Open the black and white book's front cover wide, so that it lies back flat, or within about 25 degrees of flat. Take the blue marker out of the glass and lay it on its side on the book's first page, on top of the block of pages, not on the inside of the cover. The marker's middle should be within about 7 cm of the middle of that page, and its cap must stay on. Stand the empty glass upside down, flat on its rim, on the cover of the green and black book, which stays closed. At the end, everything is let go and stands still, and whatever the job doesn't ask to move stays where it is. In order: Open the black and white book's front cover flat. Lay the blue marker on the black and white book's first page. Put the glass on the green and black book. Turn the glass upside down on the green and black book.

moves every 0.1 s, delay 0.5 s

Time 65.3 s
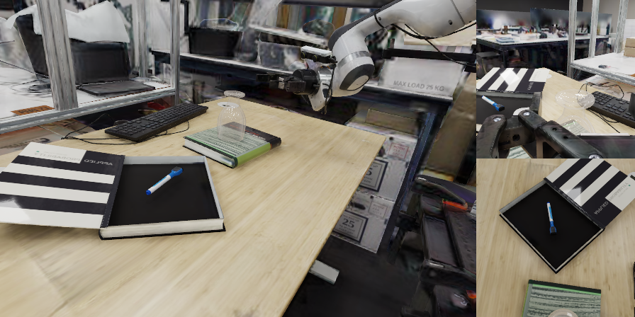C525 R518536471406501465465501594087e640463419

done
